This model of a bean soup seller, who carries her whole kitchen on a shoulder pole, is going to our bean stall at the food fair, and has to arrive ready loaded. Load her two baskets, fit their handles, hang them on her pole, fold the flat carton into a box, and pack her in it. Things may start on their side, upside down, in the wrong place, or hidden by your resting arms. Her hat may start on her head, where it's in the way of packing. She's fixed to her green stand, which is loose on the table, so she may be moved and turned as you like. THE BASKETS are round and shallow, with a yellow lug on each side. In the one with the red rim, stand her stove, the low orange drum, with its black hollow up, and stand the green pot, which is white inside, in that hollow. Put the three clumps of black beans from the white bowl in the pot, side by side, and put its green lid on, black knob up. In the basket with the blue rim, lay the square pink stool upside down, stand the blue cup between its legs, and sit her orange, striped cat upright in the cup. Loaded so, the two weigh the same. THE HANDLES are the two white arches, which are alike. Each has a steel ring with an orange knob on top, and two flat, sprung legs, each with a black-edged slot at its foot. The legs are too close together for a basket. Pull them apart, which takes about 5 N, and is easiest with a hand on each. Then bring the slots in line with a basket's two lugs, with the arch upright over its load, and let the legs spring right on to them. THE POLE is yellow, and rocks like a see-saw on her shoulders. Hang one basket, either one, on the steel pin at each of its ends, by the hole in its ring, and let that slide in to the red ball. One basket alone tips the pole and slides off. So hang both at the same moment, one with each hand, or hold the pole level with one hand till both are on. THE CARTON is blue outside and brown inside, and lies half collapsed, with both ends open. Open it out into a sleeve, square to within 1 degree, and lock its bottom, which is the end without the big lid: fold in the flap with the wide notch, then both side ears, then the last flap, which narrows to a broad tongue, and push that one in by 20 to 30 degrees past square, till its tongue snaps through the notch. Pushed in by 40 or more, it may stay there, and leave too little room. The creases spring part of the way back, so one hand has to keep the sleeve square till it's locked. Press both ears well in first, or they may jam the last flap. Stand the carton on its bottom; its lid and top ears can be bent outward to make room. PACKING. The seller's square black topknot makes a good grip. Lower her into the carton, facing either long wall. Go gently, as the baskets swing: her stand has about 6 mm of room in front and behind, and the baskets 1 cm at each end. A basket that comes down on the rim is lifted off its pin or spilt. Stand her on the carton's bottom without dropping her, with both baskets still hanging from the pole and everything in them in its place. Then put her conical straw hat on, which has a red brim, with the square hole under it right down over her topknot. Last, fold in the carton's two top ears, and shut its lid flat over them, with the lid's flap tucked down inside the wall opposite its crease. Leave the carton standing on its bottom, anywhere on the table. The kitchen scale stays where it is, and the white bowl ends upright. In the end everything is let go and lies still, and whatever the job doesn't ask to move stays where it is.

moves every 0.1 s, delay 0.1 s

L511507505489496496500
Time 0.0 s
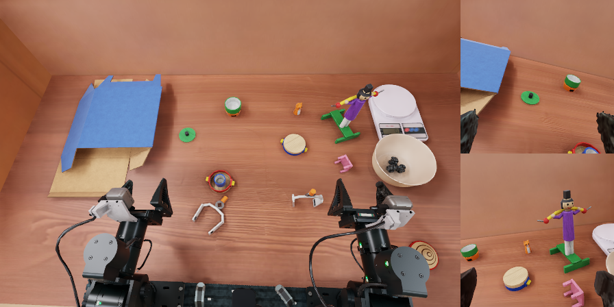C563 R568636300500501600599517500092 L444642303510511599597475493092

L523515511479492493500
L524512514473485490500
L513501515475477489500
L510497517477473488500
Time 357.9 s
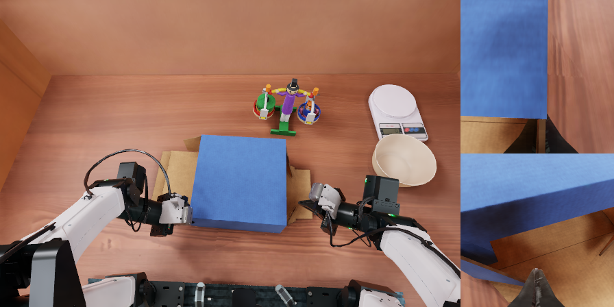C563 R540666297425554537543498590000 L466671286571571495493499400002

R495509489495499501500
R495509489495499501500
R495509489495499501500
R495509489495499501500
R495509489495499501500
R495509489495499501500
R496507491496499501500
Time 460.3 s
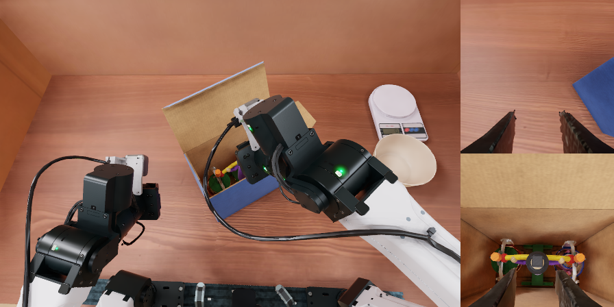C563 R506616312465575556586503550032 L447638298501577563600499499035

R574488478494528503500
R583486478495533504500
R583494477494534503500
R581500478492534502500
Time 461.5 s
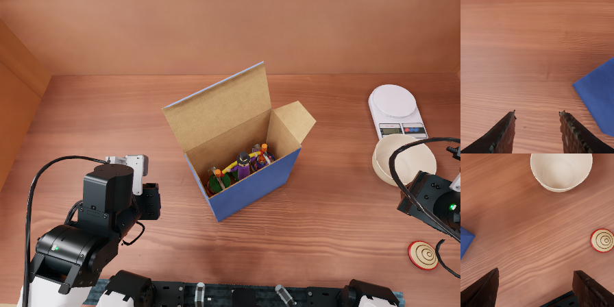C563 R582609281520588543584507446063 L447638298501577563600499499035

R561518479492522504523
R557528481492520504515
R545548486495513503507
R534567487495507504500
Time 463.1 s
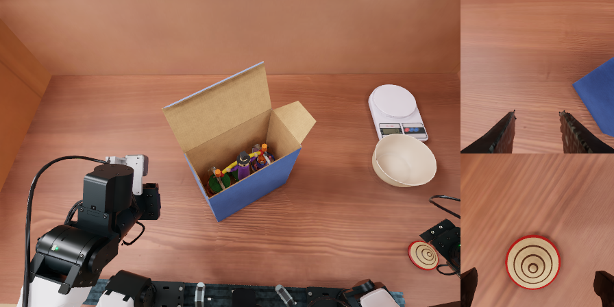C563 R625668266534592519550499414091 L447638298501577563600499499035

R491518495500500505500
R491515496500500505500
R491513496500500505500
R491513496500500504500
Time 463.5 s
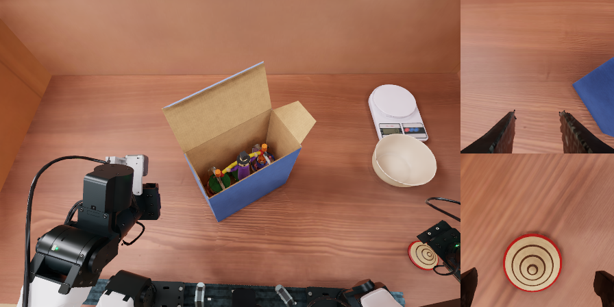C563 R625670266533593518550499414091 L447638298501577563600499499035

R491513496500500504500
R491513496500500504500
R491512496500499504500
R491512496500499504500
R491512496500500504500
R491512496500500504500
R491512496500500504500
R491512496500500504500
R491512496500500504500
R491512496500500504500
R491512496500500504500
R491512496500500504500
R493509497501500504500
R497505498
R499503499
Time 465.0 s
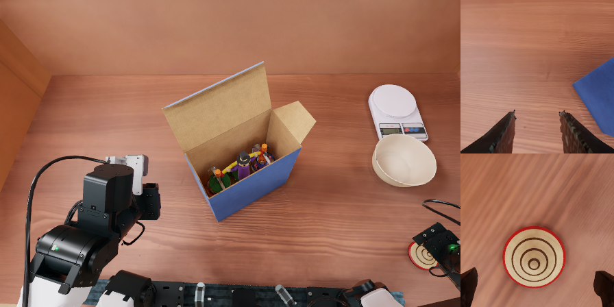C563 R623673265531593518550500414091 L447638298501577563600499499035

R499502499
R499502500
R499502499
R499502499
R499502499
R499502499
R499517500
R498532502500499501500
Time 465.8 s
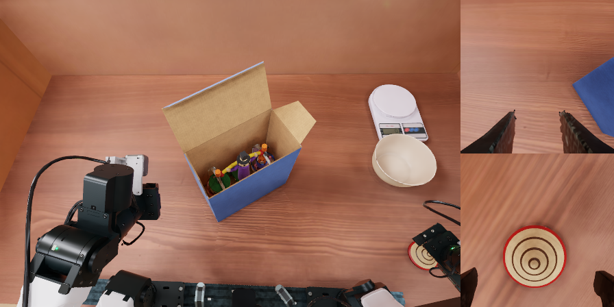C563 R623673265531593519550501414091 L447638298501577563600499499035

R494532500
R493521499499499503500
R498514501
R499515502
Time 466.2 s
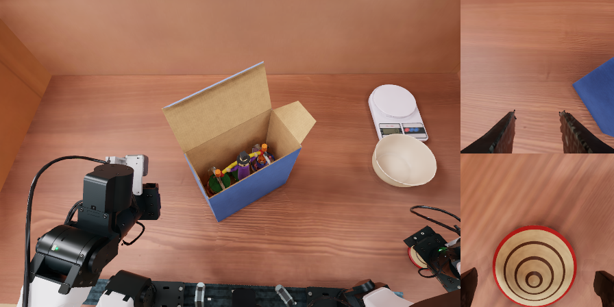C563 R623682265530594519550501414091 L447638298501577563600499499035

R496515500
R496512500
R498506501
R498504500
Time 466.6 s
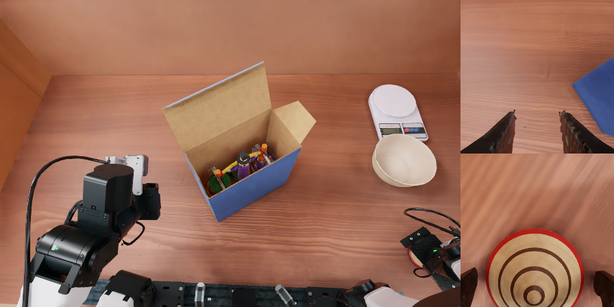C563 R623686265530593520550502414091 L447638298501577563600499499035

R497503499
R497503499
R497503499
R497503499
R497503499
R497503499
R497503499
R497503499499499501472
R497503499499499501472
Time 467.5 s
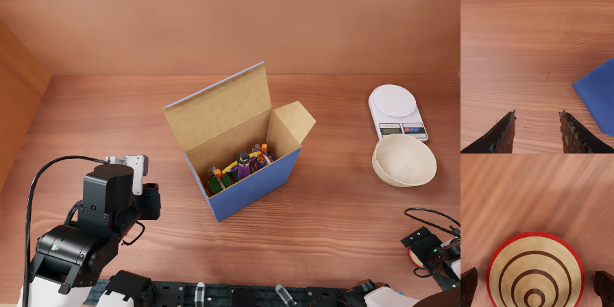C563 R623686266531593520551502414084 L447638298501577563600499499035

R496503499499500501486
R496503499499500501491
R497503498499500501491
R497503498499500501491
R501498500499500499490
R506493503500500498490
R506486502
R506478502
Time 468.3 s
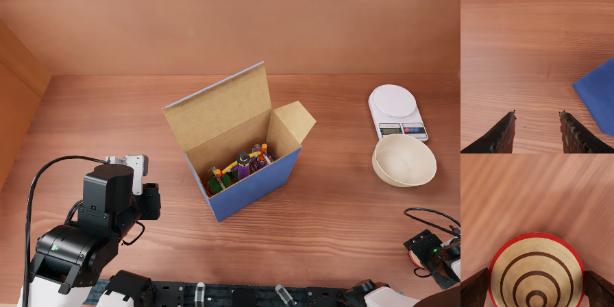C563 R623686266530593520551502414073 L447638298501577563600499499035

R508459504501500496490
R513441506503500494490
R520447509504500491490
R520463510504500490490
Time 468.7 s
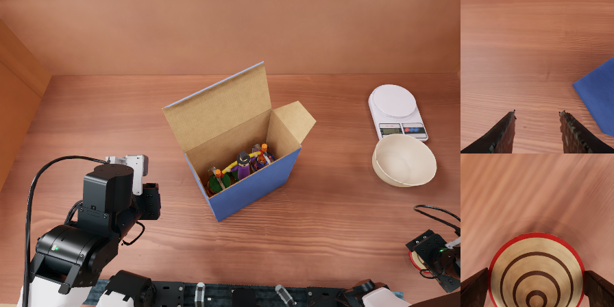C563 R621678264526595518551502414073 L447638298501577563600499499035

R511481506503500494490
R508485504502501495490
R509485505502501495490
R509485505502501495490
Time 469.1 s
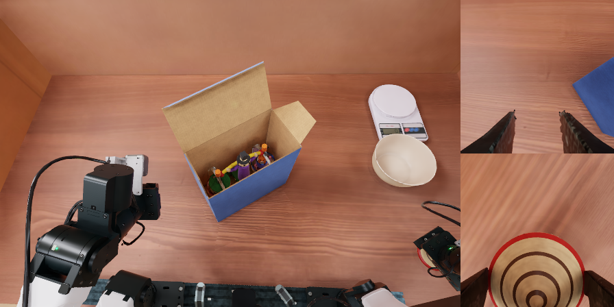C563 R623675265528594519551502414073 L447638298501577563600499499035

R509485504502501495490
R509485504502501495490
R509485504502501495490
R509485504502501495490
R509485504502501495490
R509486504502501495490
R507490503501501497490
R504495502
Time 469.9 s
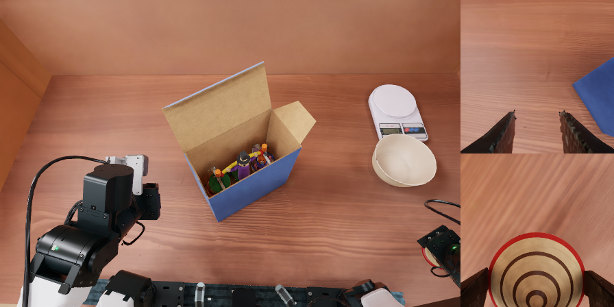C563 R624672266531593520551502414073 L447638298501577563600499499035

R502498501
R501499501
hold
hold
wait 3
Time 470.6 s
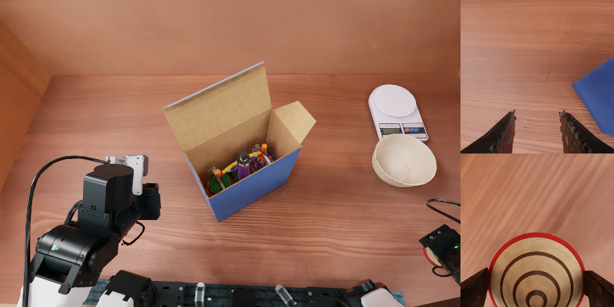C563 R624671266532593521551502414073 L447638298501577563600499499035

hold
hold
hold
hold
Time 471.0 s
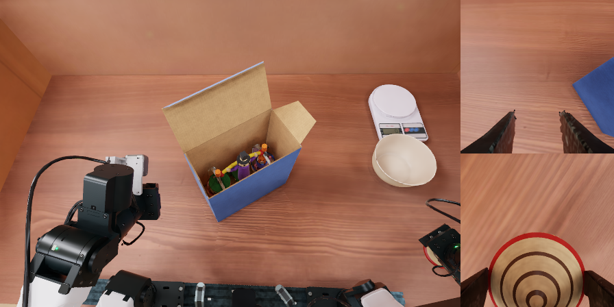C563 R625671266532592521551502414073 L447638298501577563600499499035

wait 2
R479488508508490501490 L503492505504508492500
R458476516516481503490 L507484508508516485500
R442466525524472502490 L513478510510525479500
R432470529527467505490 L523477508511533476500
R427474531528465507490 L528473509514537474491
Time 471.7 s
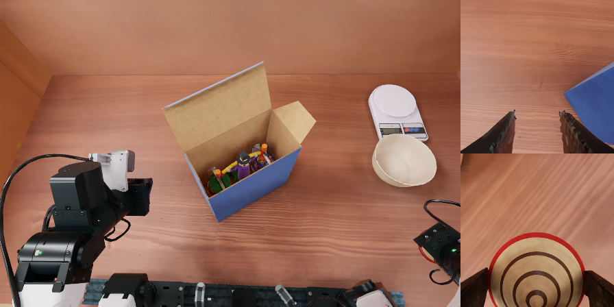C563 R614661269529588537562512423073 L444635300516572567599485493035

R426473533529464508490 L531468510517538473491
R425470533530463507490 L531463510520538473477
R424469532530463508490 L528460508522537472482
R423467530530464508490 L526457508522535472483
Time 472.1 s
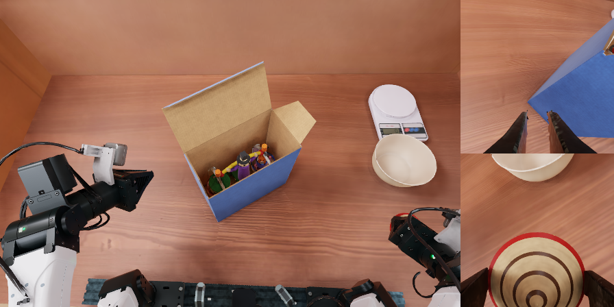C563 R594650278509575565583531453073 L448632304553558561585460464013

R423467528529465509490 L523454508523533472491
R423468524528466511490 L517459507521523481500
R426468522526467513490 L509468505520514489500
R429471517523468516490 L505476501515507495500
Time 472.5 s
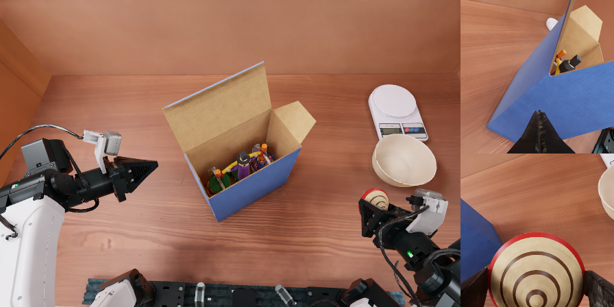C563 R572637289481550584594535501073 L454625307581535548559446440000

R432476513519469517490 L502483501509504496500
R435480510516470517490 L501488501506502497500
R437483509513470516490 L500490502505501497500
R440486509510471514490 L499491501504501498500
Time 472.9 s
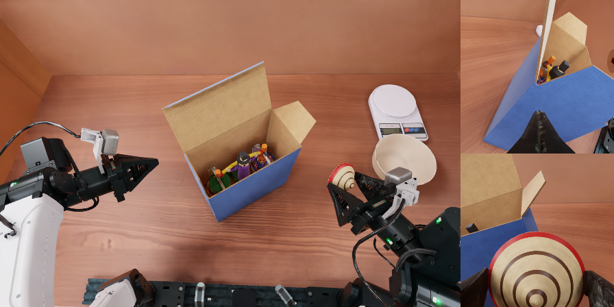C563 R552623298447519583583529547073 L455623307583530547556450434000

R443492510508471512490 L500491501503501498500
R445494511507471509490 L500492501503501498500
R446496511508471507490 L499491502503500498500
R443492512508472505490 L499491502503500498500
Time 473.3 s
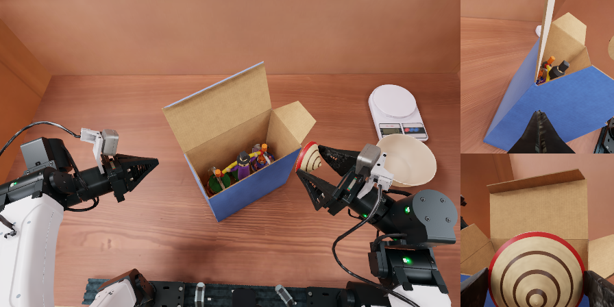C563 R532611304422495562560518578073 L455623307583530547555450433000

R440485513509473504490 L499491502503500498500
R437473515512475503490 L499491501503501498500
R436466516514477502490 L499491501503501498500
R459480510508485501490 L499491502503500498500
